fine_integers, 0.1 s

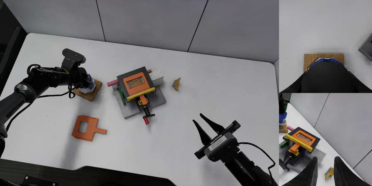R 290 -193 266, 73 66 -20, 67 -62 40, 19. L 436 237 126, 47 -14 -87, -29 -96 0, 44. Camera 101 -46 870, 38 6 -92, 16 -99 0
29030,-19339,26596,-19228,-12489,-18473,1942,43582,23698,12617,29344,-4363,7703,4378

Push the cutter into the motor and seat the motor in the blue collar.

29040,-19342,26567,-19237,-12467,-18457,1842,43870,24191,12691,29315,-4237,8135,0
